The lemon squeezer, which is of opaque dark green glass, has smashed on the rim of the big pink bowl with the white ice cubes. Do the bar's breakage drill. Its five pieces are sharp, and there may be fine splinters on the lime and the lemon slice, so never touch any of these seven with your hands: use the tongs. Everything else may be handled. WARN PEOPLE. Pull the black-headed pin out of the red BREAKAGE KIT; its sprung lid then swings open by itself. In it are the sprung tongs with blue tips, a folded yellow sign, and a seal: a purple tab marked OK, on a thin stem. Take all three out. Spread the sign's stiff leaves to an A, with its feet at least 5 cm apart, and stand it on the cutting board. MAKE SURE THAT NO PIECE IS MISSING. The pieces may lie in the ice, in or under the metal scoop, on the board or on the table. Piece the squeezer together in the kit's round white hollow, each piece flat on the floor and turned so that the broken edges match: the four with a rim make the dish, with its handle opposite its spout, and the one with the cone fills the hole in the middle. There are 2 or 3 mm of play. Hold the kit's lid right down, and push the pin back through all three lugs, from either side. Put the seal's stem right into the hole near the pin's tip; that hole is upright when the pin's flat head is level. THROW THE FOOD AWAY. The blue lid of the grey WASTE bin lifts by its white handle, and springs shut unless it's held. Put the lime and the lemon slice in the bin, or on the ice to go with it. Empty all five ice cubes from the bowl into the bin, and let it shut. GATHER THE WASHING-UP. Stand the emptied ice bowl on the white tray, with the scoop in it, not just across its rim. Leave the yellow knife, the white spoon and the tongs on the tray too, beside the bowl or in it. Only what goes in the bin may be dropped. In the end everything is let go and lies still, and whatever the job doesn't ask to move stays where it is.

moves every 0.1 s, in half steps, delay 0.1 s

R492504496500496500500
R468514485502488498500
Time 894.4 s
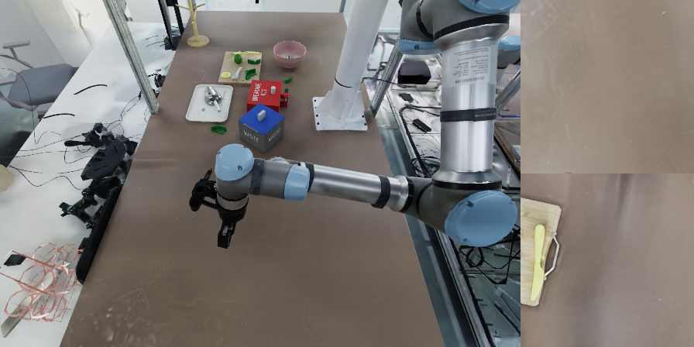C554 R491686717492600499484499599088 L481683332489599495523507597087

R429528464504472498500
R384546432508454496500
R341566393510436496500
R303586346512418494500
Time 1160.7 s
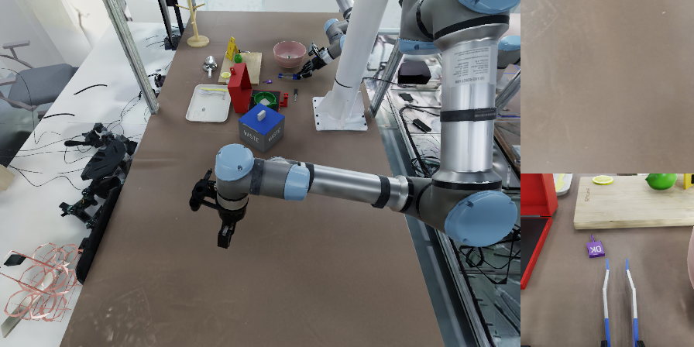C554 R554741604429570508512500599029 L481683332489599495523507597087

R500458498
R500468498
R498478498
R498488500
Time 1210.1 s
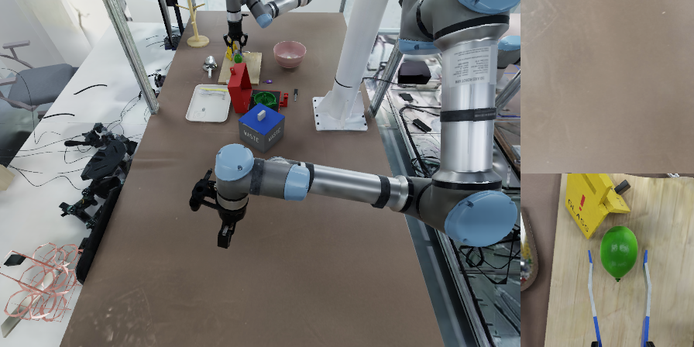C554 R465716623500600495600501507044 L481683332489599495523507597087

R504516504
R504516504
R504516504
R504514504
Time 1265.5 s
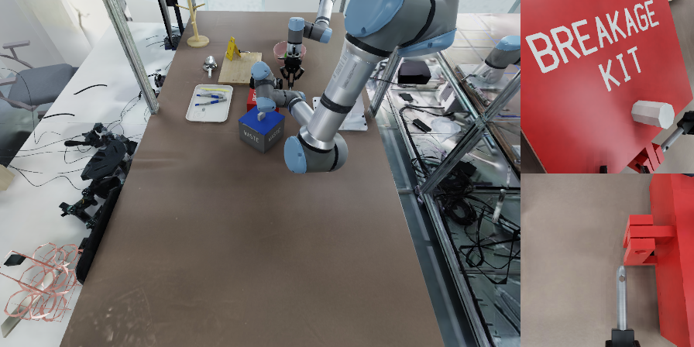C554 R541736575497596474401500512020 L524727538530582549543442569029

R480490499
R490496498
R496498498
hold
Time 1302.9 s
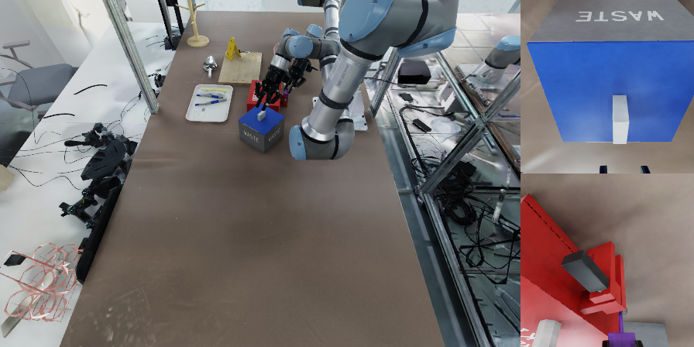C554 R534723543458571443582502443025 L500700485458574448578500438030

R500506500
R500508500
R500508500
R500508500
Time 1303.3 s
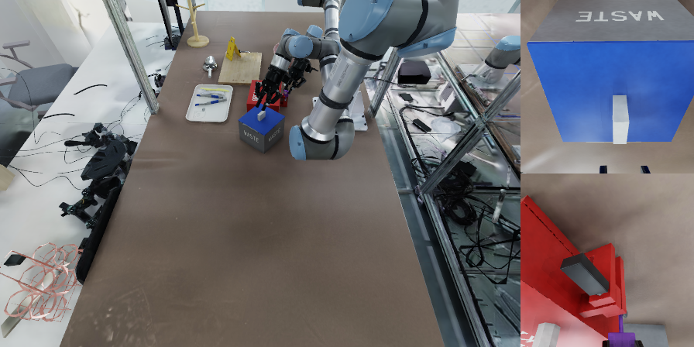C554 R534723543458571443582502443025 L500700485458574448578500438030

R500506500
hold
hold
hold
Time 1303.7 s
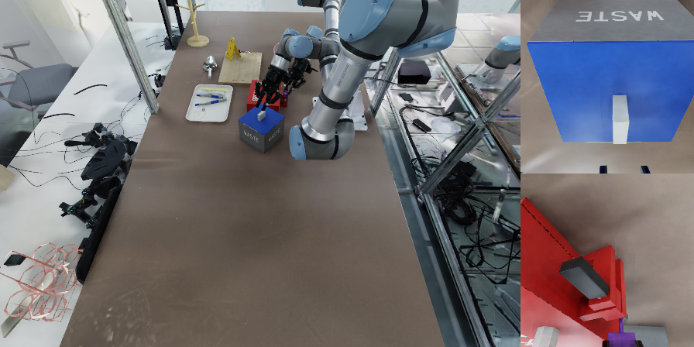C554 R534724543458571443582502443025 L500700485458574448578500438030

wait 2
R500502500
R500504500
R500506500
R500508500
R500508498
R500508498
R500508498
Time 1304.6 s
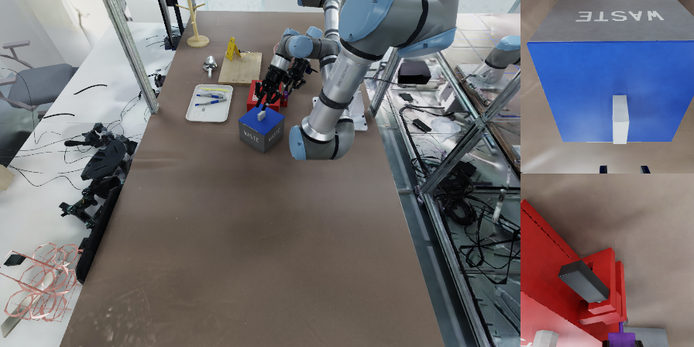C554 R534725543458571443582502443025 L500700485458574448578500438030

R500508500
R500508500
R500506500
R500506500
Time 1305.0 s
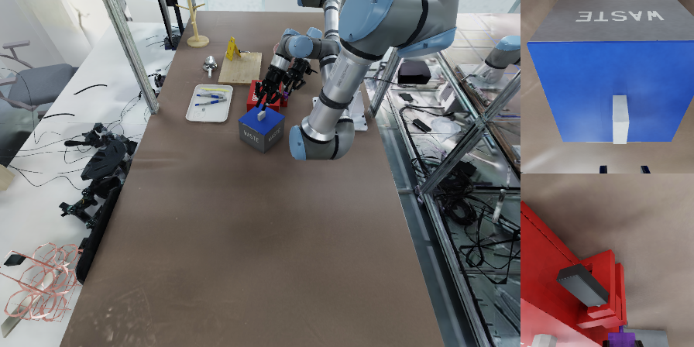C554 R534726543458571443582502443025 L500700485458574448578500438030

R500506500
R500508500
R500508500
R500508500
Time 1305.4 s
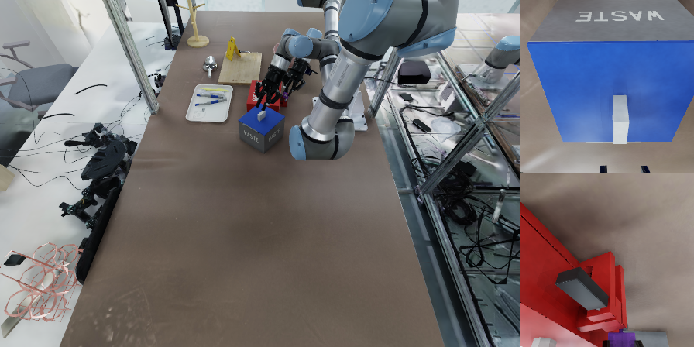C554 R534727543458571443582502443025 L500700485458574448578500438030

R500506500
R500504500
hold
hold
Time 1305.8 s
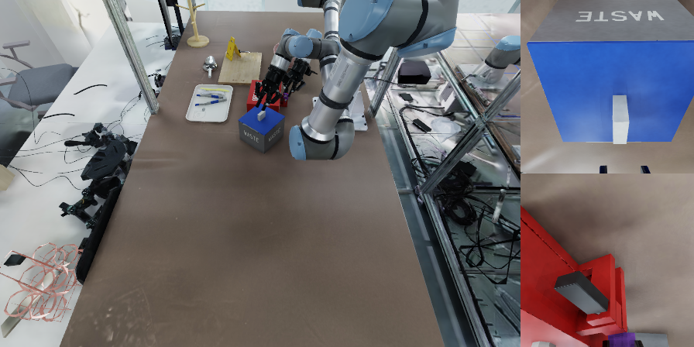C554 R534728543458571443582502443025 L500700485458574448578500438030

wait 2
R500500500498500500514
R500500500498500500508
R500500500498500500508
R500500500500500500508
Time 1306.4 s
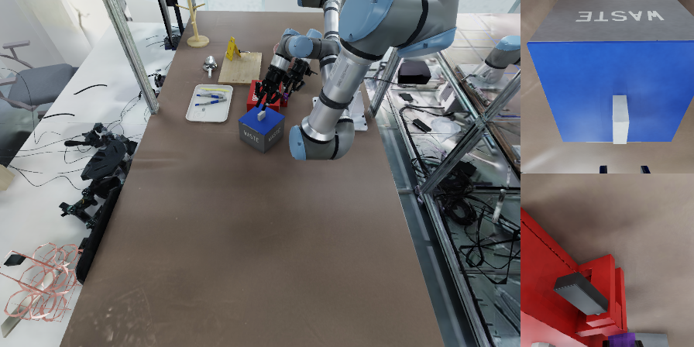C554 R534728543458571443582502443028 L500700485458574448578500438030

hold
hold
hold
hold
hold
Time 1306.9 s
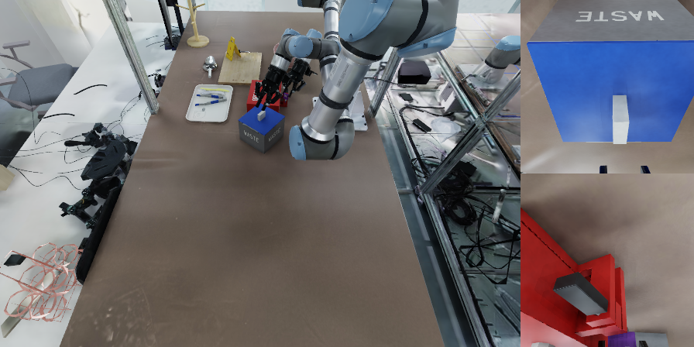C554 R534728543458571443582502443033 L500700485458574448578500438030

hold
hold
hold
R504488504
R508478510
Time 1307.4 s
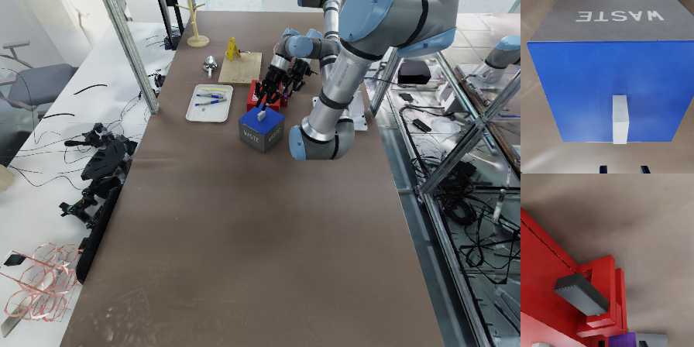C554 R534728543458571443582502443033 L500700485458574448578500438030

R508478512
R510474516
R513470518
R513466520
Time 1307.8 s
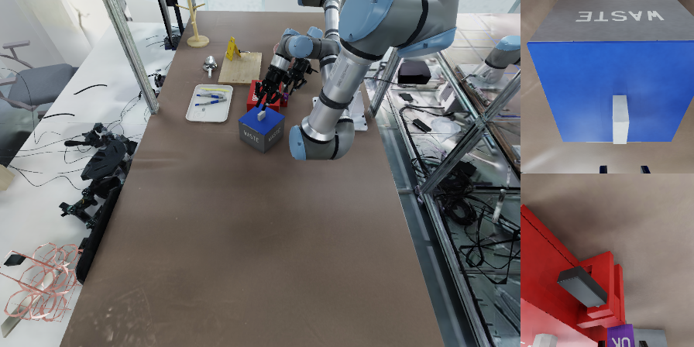C554 R535725544458571443582502443033 L500700485458574448578500438030

R515464522
R515464522
R515464522
R510474516
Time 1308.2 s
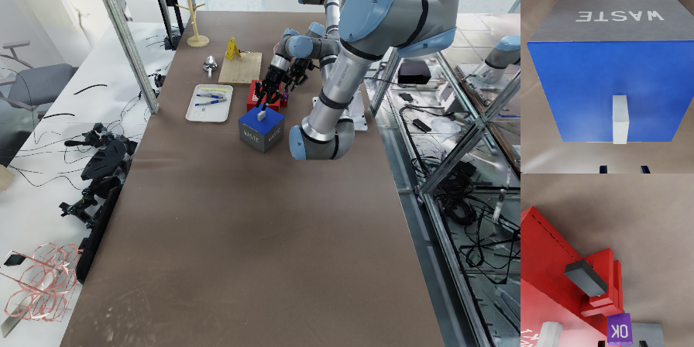C554 R537721546458571443582502443033 L500700485458574448578500438030

R506482512
R504490508
R502496504
hold
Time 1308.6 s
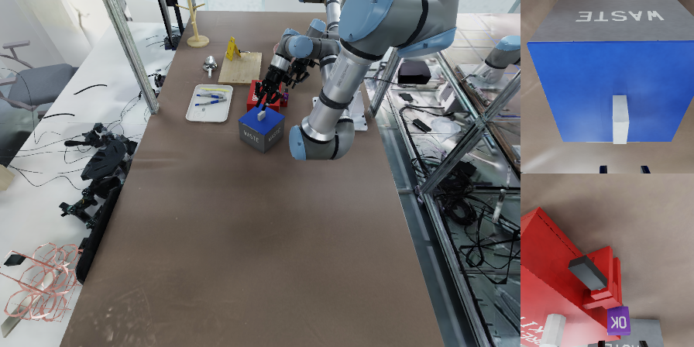C554 R538718548458571443582502443033 L500700485458574448578500438030

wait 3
R498502504
R496508510508496504500
R493514518518492507500
R489520530530486511500
R483526543543480517500
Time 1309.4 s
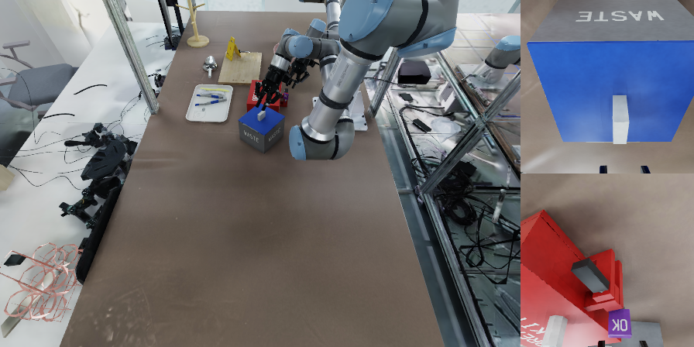C554 R538719549458572444583505444033 L500700485458574448578500438030

R480532557555474520500
R478536573565468522500
R475536591575462524500
R473534607585456523500
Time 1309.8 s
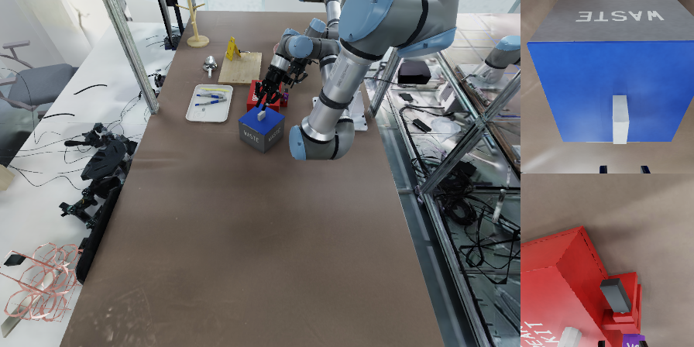C554 R536723555458579456587522456033 L500700485458574448578500438030

R472530623593450521500
R472522639599446519500
R473514653603442515500
R475502665604440509500
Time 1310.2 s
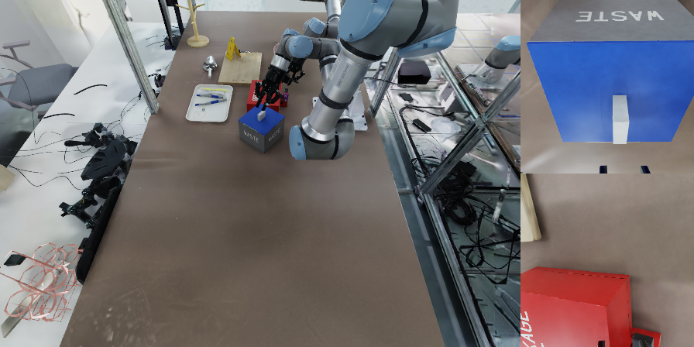C554 R533727569456587479590542486033 L500700485458574448578500438030

R477492675606438503500
R480480681606440497500
R484468683604440491500
R488456680602444487500
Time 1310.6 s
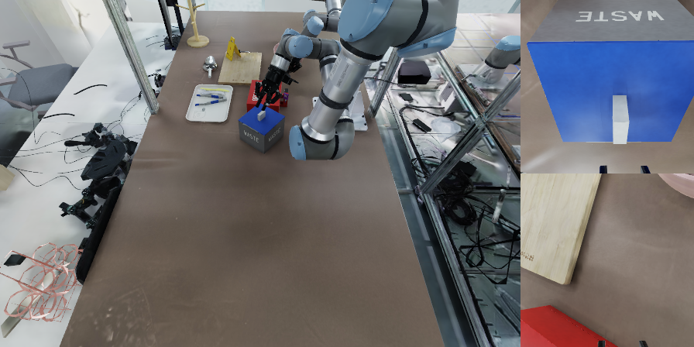C554 R530727589456589507587541527033 L500700485458574448578500438030

R489448674596448483500
R493442664589452479500
R495440652581458478500
R496440634571464478500
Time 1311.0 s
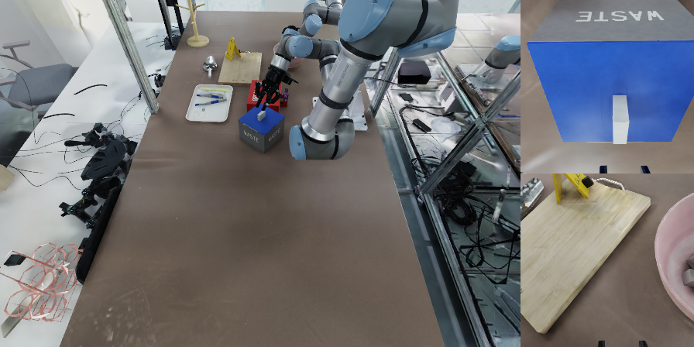C554 R529721610457584533579518559033 L500700485458574448578500438030

R500444616561470480500
R499452592549476482500
R500464566536482487500
R499476542524490491500
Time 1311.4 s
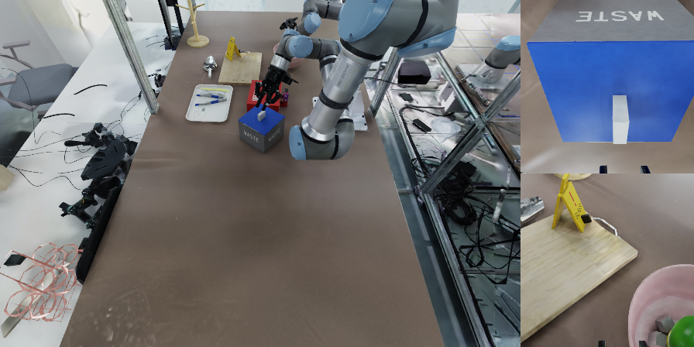C554 R529715624458576549571494571033 L500700485458574448578500438030

R499486524514494496500
R498492514506498498500
R498496506
R498498502
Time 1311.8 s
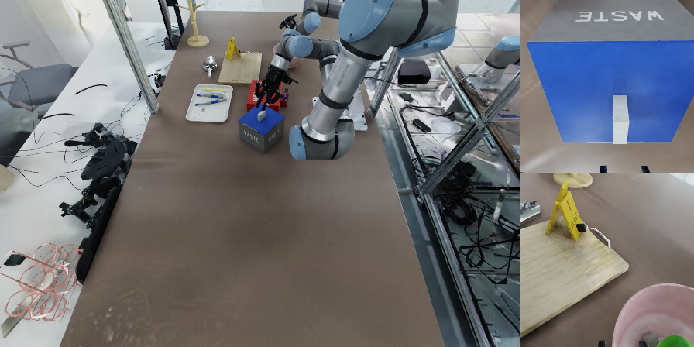C554 R529713628458574553568486572033 L500700485458574448578500438030

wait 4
R496510504 L502512502500500500506
R492520508 L504522504500500500506
R490530512 L506532506500500500506
R492528512 L506528504500500500506
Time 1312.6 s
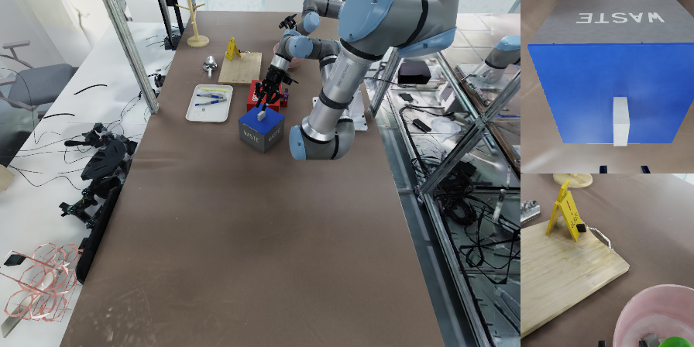C554 R528713629458574553568487572033 L500701485458575448578500438031

R492532512 L504528504
R492532512 L504528504
R490534512 L504528504
R490534512 L504528504
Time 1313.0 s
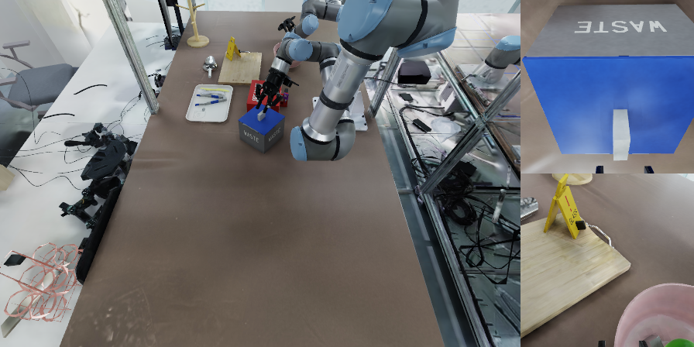C554 R527717630458574553568487572033 L501704486459575448578500438036

R490532510 L504526502
R492530510 L502524502
R494528510 L502522502
R494526510 L502520500
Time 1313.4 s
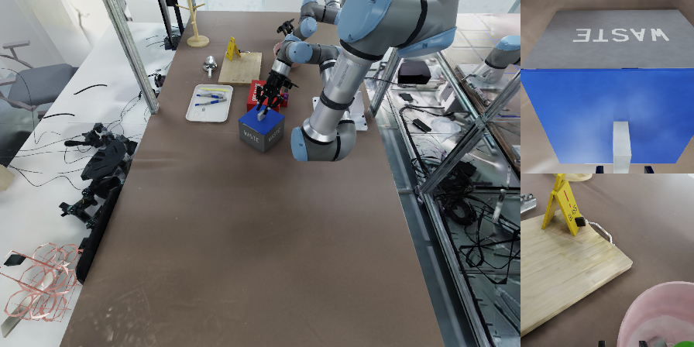C554 R526720631458574553568487572033 L501707487459575448578500438036

R496524508 L502518500
R496522506 L502516500
R498520504 L500516500
R498518502 L500514498
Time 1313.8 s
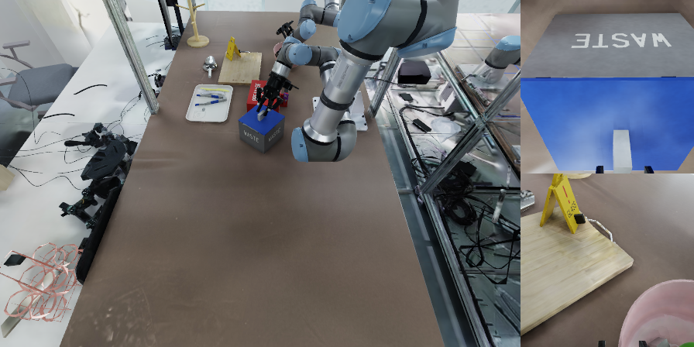C554 R526723632458574553568487572033 L501709487459575448578500438036

R500516502 L500514498
R500516502 L500512498
R500514502 L500510498
R500514502 L500510498
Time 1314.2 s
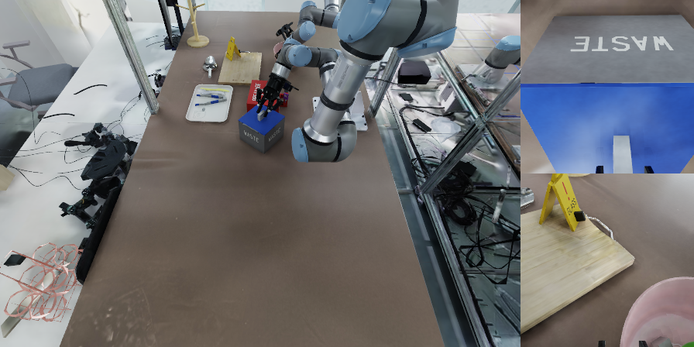C554 R525725632458574553568487572033 L501710487459575448578500438036

R500512502 L500508498
R500510502 L500506498
R500510502 L500504500
R500510502
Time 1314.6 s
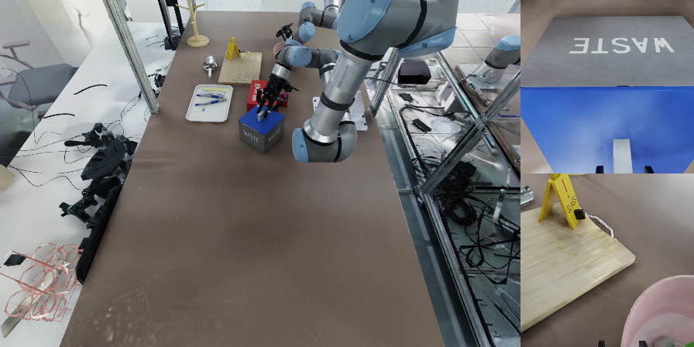C554 R525726632458574553568487572033 L501711487459575448578500438036

R500510500
R502510500
R502510500
R502510500
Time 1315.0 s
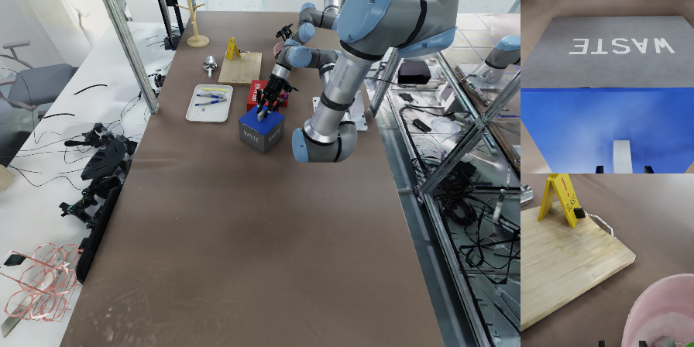C554 R525727633458574553568487572033 L501711487459575448578500438036

R502510500
R502510500
R502510500
R502508500
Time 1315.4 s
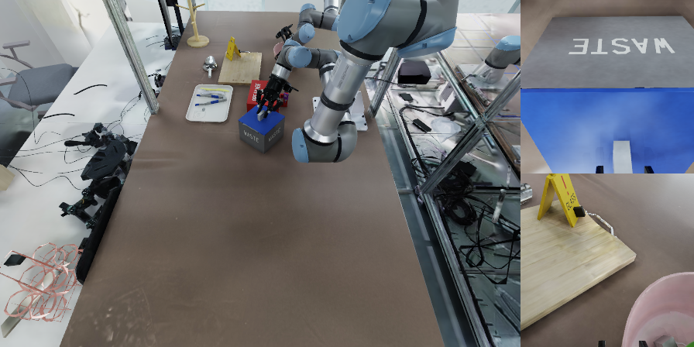C554 R525728633458574553568487572033 L501712487458574448578500438036

R502506500
R502504500
hold
hold
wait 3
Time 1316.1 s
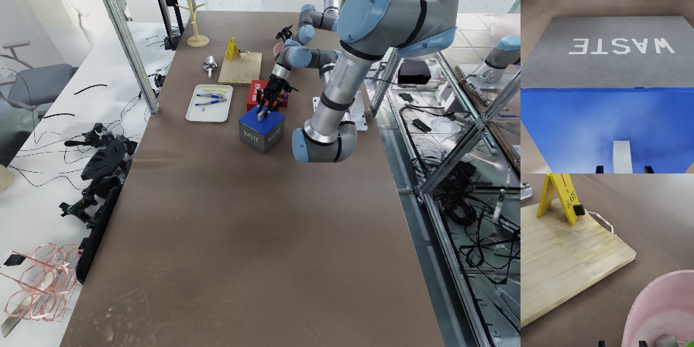C554 R525729633458574553568486572033 L501712487458574448578500438036

hold
R500500500500500500467 L500500500500500500464
R500500500500500500467 L500500500500500500464
R500500500500500500467 L500500500500500500464
hold
